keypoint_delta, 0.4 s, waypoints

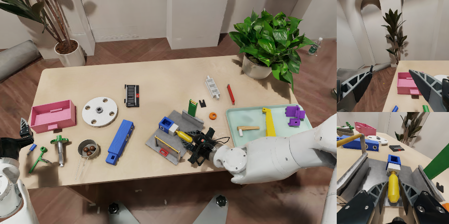R 71 783 376, -62 50 61, 58 -25 78, 24. L -512 610 335, -38 18 91, 92 13 36, 82. Camera 816, 0 85 53, 100 0 0

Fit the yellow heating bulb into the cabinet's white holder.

R496500503514494519485506481
